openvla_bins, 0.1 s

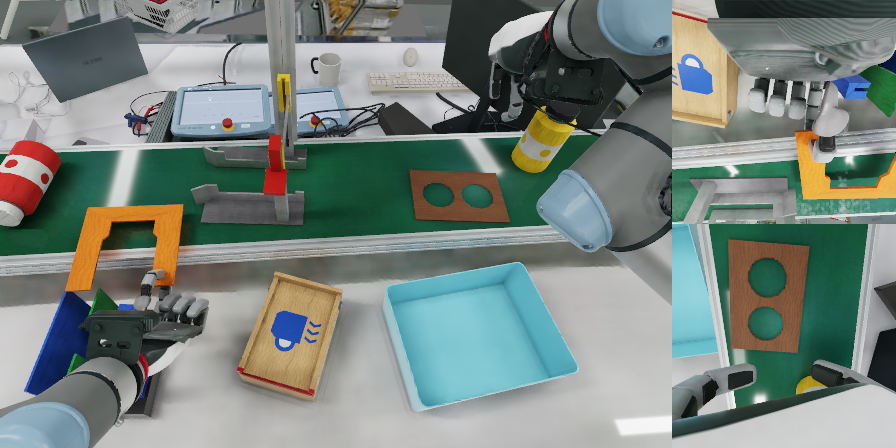R 284 -211 671, -5 56 83, -7 -83 55, 43, tips -27 89 210, -26 151 213, -33 93 138, -54 91 136, -77 93 132. L -298 86 670, -10 -88 47, -8 48 88, 2, tips 4 119 189, 7 137 191, 21 107 130, 41 110 127, 63 116 119. Camera 825, 5 -56 -83

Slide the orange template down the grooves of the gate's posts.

128 128 128 128 128 128 116 128 128 128 128 128 128 128 128 128 128 128 128 128 128 128 137 138 115 130 127 149 0 128 128 128 128 128 128 128 128 128 128 128 128 128 128 128
